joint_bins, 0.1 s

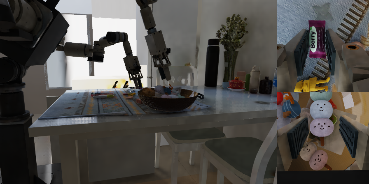R joints 47 83 135 52 -61 50 31, 548 -259 149, 34 3 -94, 9 -100 0, 36. L joints -30 104 -8 -51 -78 71 -7, 502 42 70, 21 -34 -91, -85 -53 0, 19. Camera 273 -960 214, 22 96 -17, 98 -22 0

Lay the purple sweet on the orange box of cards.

128 128 128 128 128 128 128 121 128 128 128 128 128 128 128 40
